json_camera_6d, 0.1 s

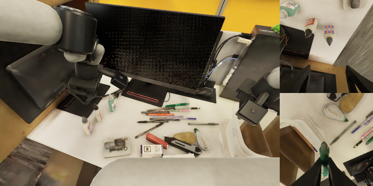R 307 60 414, -4 66 75, -67 -57 47, 10. L -165 6 436, -26 66 70, -3 72 -69, 55. Base. Camera 538, 0 -69 -72
{"right": {"position": [0.307, 0.060, 0.414], "rotation": [-0.737, 0.488, -0.467, -0.674, -0.570, 0.469], "gripper": 0.010}, "left": {"position": [-0.165, 0.006, 0.436], "rotation": [0.965, 0.197, 0.171, -0.025, 0.722, -0.691], "gripper": 0.055}, "base": [0.000, 0.000, 0.000]}

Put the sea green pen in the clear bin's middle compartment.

{"right": {"position": [0.320, 0.064, 0.409], "rotation": [-0.706, 0.515, -0.487, -0.708, -0.539, 0.456], "gripper": 0.005}, "left": {"position": [-0.165, 0.006, 0.436], "rotation": [0.965, 0.197, 0.171, -0.025, 0.723, -0.690], "gripper": 0.056}, "base": [0.000, 0.000, 0.000]}
